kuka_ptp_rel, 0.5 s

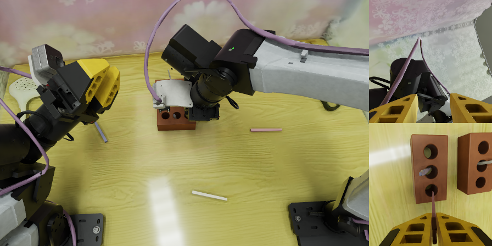R joints 54 102 78 -48 4 -38, 245 2 114, 24 20 -95, 97 -1 25, 4. L joints -17 42 8 62 36 -99, 206 144 307, 52 -77 37, -31 23 92, 30. Camera -44 45 634, 43 -4 -90, -5 -100 2

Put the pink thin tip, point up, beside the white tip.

R: PTP_REL {A1 -3.18, A2 -11.36, A3 -6.70, A4 12.12, A5 -9.97, A6 4.63}
R: GRIP(0.0)
L: PTP_REL {A1 -0.47, A2 1.00, A3 -0.06, A4 1.02, A5 -0.31, A6 0.24}
L: GRIP(30.5)
